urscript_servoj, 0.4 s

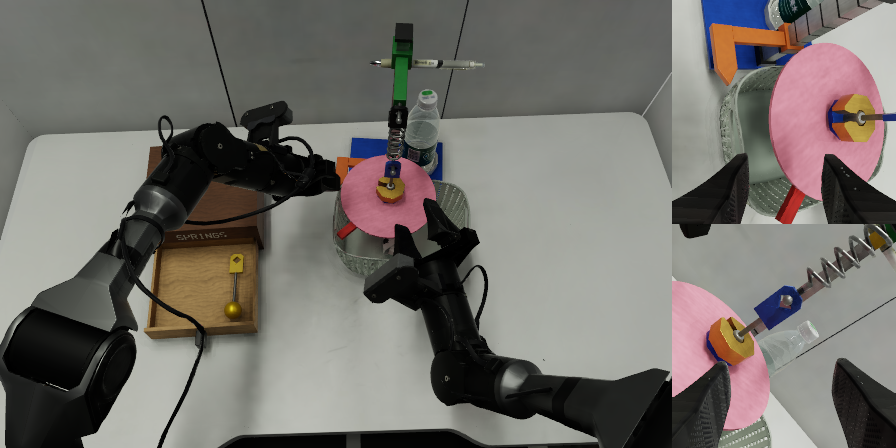R joints 48 102 -39 46 -60 -76, 382 -91 208, 98 15 -10, 17 -59 79, 51. L joints -18 116 -100 -35 52 5, 456 39 191, 27 -59 -76, -23 -81 54, 36. Camera 11 6 880, 48 2 -88, -2 -100 -3
servoj([0.8392, 1.7808, -0.6835, 0.8000, -1.0550, -1.3336]) # right
rq_move(124) # right
servoj([-0.3111, 2.0282, -1.7539, -0.6044, 0.9109, 0.0835]) # left
rq_move(163) # left

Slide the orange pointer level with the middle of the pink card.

servoj([0.8731, 1.7750, -0.7886, 0.9354, -1.0142, -1.1037]) # right
rq_move(122) # right
servoj([-0.2672, 2.1186, -1.6848, -0.8683, 0.7254, 0.0495]) # left
rq_move(162) # left
